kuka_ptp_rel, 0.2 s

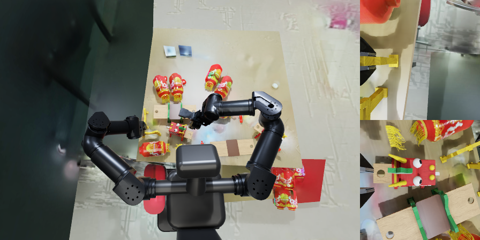R joints -96 -31 108 -112 -106 55 -19, 362 -26 251, 10 27 -96, 94 -35 0, 21. L joints -98 49 -147 -105 -134 -34 20, 361 322 92, 0 0 -100, 100 6 0, 12. Camera 32 51 1326, 32 0 -95, -3 -100 -1

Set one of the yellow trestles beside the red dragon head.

R: GRIP(22.8)
L: PTP_REL {A1 -6.48, A2 1.89, A3 -1.53, A4 -6.25, A5 -0.75, A6 -2.75, A7 2.34}
L: GRIP(0.0)
